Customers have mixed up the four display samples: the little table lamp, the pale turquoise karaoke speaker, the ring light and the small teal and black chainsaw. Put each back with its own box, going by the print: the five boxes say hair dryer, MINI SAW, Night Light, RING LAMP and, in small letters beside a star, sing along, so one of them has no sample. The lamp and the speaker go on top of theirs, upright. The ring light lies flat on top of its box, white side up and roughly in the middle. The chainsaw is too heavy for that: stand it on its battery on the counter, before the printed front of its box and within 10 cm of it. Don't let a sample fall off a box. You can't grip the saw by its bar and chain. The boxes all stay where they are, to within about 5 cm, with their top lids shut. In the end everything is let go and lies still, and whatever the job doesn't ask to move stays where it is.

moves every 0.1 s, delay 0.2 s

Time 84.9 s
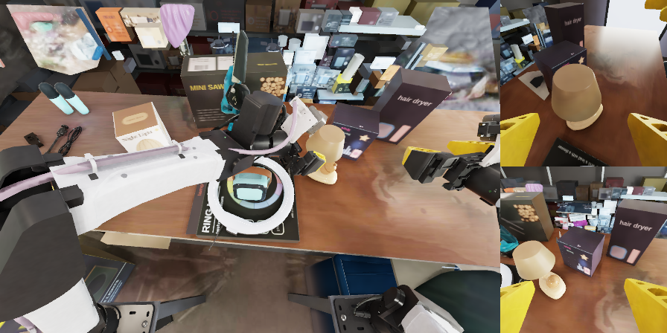C557 R594575311485535593599500516094 L542592328587537534536500407093

L504483507503496496500
L504485505503497497500
L504486504502498497500
L504486503502498497500
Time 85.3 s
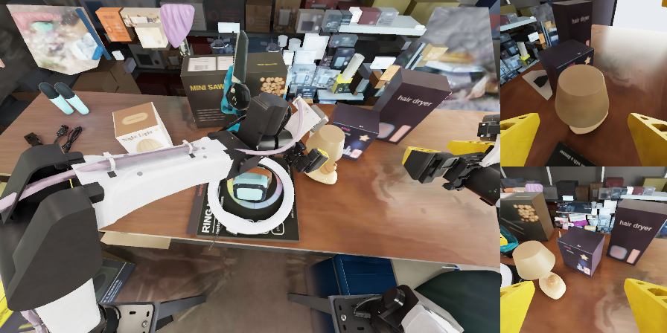C557 R594575311485535593599500516094 L542592330585537537540499408093

L504487503502498497500
L504487503502498497500
L504487503502498497500
L504487503502499497500
L504487503503499497500
L504487503503499497500
L504487503502499498500
L504488502502499498500
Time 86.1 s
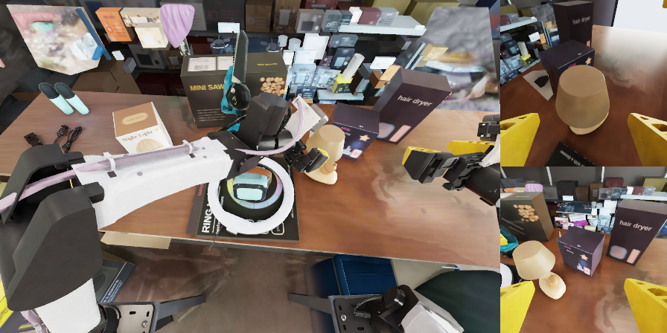C557 R594575311485535593599500516094 L542592330585536537540499408093

L504487503502499498500
L504488503502499498500
L504488503502499498500
L504488502502499498500
L504489502502499498500
L504488502502499498500
L504488502502499498500
L504489502502499498500
L504489502502499498500
L504489502502499498500
L514490506502498498500
L523491510502497497500
L530498513501496498500
L531507514500496499500
